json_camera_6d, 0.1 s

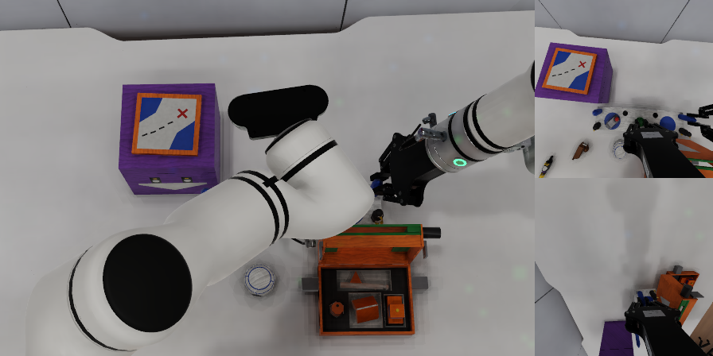R 141 7 896, -42 31 86, 5 95 -32, 13. L 31 40 907, -2 15 99, 99 -13 4, 17. Camera 931, 0 -31 -95
{"right": {"position": [0.141, 0.007, 0.896], "rotation": [0.908, 0.092, 0.409, 0.047, 0.947, -0.317], "gripper": 0.013}, "left": {"position": [0.031, 0.040, 0.907], "rotation": [-0.137, -0.979, 0.148, 0.990, -0.133, 0.041], "gripper": 0.017}}

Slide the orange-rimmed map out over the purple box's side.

{"right": {"position": [0.141, 0.007, 0.896], "rotation": [0.908, 0.092, 0.410, 0.047, 0.947, -0.316], "gripper": 0.000}, "left": {"position": [0.032, 0.037, 0.896], "rotation": [-0.135, -0.980, 0.148, 0.991, -0.130, 0.041], "gripper": 0.017}}
